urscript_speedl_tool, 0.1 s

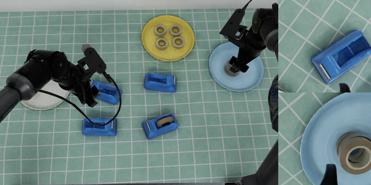R 334 771 407, 1 100 7, 58 -7 81, 72. L -116 745 295, 29 94 18, 57 -2 -82, 45. Camera 858, 3 93 36, 100 -3 0

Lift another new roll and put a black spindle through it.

speedl(in_tool([0.000, 0.000, 0.000, 0.00, 0.00, 0.00]), a=5) # right
rq_move(71) # right
speedl(in_tool([-0.074, -0.142, -0.032, 0.05, -0.02, -0.27]), a=5) # left
rq_move(137) # left
